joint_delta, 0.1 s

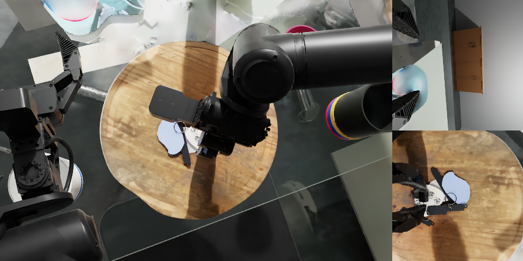R joints -48 -18 90 -86 -101 63 -52, 241 -25 45, 0 -1 -100, 79 -61 0, 32. L joints 20 8 1 -108 5 7 -5, 485 232 219, 96 -11 -24, -12 -99 -1, 95. Camera 203 141 867, 7 -18 -98, -32 -94 15

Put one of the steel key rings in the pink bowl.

R502501501502503498502498
